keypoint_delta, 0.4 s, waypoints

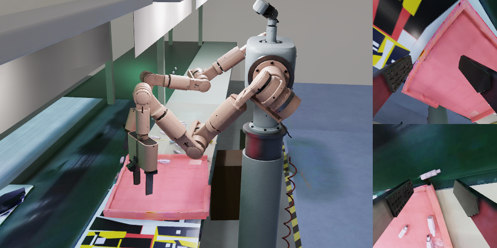R -265 799 1884, -32 94 -15, 32 26 91, 71. L -154 740 1386, -3 100 -1, -55 -1 84, 82. Camera 860, 0 34 94, 100 0 0

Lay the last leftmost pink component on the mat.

R476497467493512536437465543 L499499498499500500499500500
